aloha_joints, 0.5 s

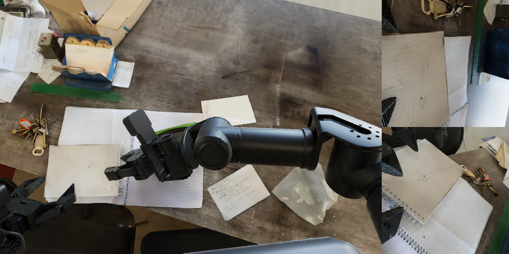R joints -59 -13 90 -92 -104 25 -27, 334 241 58, 13 71 -69, 65 -59 -48, 50. L joints 5 97 -67 -110 78 -35 2, 314 397 27, 71 -31 -63, -28 -95 15, 95. Camera 158 41 800, 35 -2 -94, -6 -100 0
[0.084, 1.693, -1.178, -1.924, 1.363, -0.618, 0.037, 1.00, -1.038, -0.231, 1.577, -1.606, -1.809, 0.430, -0.472, 0.53]

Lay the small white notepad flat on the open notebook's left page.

[0.080, 1.629, -1.174, -1.855, 1.345, -0.617, 0.003, 1.00, -1.013, -0.232, 1.598, -1.581, -1.776, 0.410, -0.426, 0.52]
